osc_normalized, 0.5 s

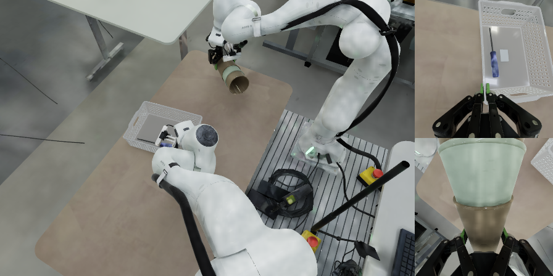R 515 -426 150, -8 4 -100, 70 71 -3, 76. L 491 34 79, 43 -8 -90, 14 -98 15, 8. Camera 155 420 1056, 24 -45 -86, -88 -47 0

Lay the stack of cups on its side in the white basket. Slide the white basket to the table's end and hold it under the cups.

[0.002, -0.190, -0.022, -0.239, -0.162, 0.068, 0.15, -0.039, -0.688, 0.000, -0.006, 0.001, -0.520, 1.00]
